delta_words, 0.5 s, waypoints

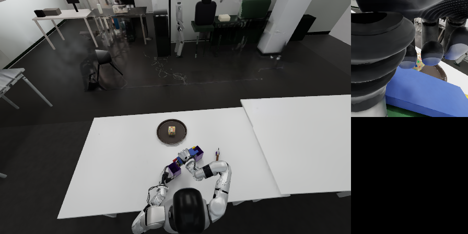R 41 917 399, 11 97 23, 55 13 -82, 53, tips -11 -70 134, -11 -137 131, 4 -79 86, 19 -84 84, 33 -87 74. L -46 1002 334, 77 39 50, -54 0 84, 69, tips -18 59 138, -20 143 131, -1 79 85, 14 83 83, 28 83 77. Camera 1062, -1 77 64, 100 2 0

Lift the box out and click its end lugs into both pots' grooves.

R right 1 up 1 away 1 tipleft 1 close 43t500500500i500501500m500500500r500500500 L left 2 down 2 tipnear 1 ccw 1 close 42t500499500i500500500
